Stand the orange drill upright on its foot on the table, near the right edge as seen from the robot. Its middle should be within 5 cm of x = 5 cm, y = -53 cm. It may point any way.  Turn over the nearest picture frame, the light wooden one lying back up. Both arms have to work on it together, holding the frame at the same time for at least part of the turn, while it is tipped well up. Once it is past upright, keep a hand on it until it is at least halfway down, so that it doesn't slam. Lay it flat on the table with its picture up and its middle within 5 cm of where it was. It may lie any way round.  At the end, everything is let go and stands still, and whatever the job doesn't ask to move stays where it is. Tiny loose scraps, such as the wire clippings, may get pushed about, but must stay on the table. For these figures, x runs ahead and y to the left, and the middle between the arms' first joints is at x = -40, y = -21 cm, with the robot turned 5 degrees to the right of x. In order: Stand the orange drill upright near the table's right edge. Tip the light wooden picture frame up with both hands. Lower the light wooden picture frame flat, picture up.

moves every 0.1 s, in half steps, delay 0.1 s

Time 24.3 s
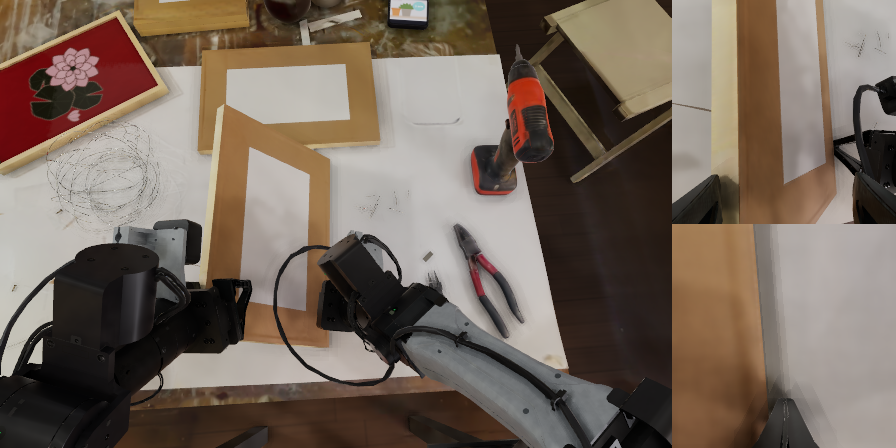C570 R496674280460590519591541498000 L465628277526579555595470498066

R488494479492488525500 L628484472498502481500
R493496478493490521500 L617500473497498485500
R506478485496490519500 L591520478493492494500
R518460494496492518500 L568532483492486500500
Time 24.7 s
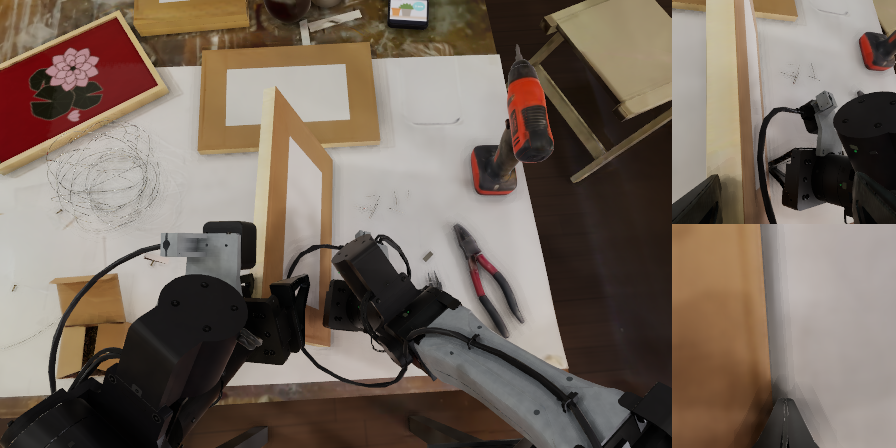C570 R497674280455587520589546497000 L482618277533569565593464491066

R525440506498492516514 L544538487491486504500
R538442513498494508506 L525542489488488506500
R535438526501494506500 L519542490488490508500
R521450523505494507500 L513542489486492507500
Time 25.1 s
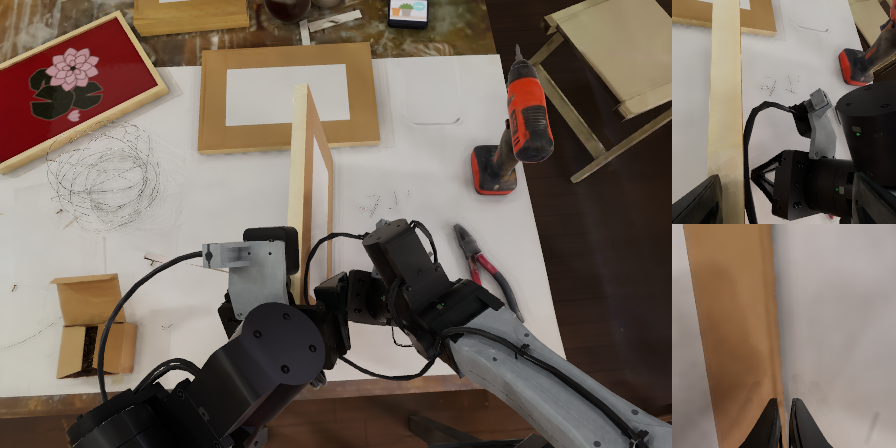C570 R502664282449584519585552496005 L493615277532564570592462493065

R516450530505492505508 L511542488486494507500
R515450532500492502509 L509542490485496505500
R516438547502494502505 L511540488485498505500
R509456539502494502500 L511542488484500507500
